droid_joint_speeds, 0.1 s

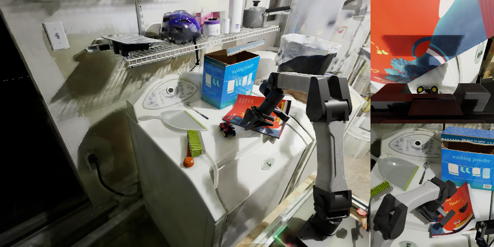R joints -29 123 106 -75 -25 86, 409 -102 45, 19 38 -90, -90 43 -1, 39. Camera 4 538 547, 66 -50 -57, -60 -80 0

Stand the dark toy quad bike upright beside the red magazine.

[-0.04, -0.02, 0.13, -0.14, -0.04, -0.06, 0.47]
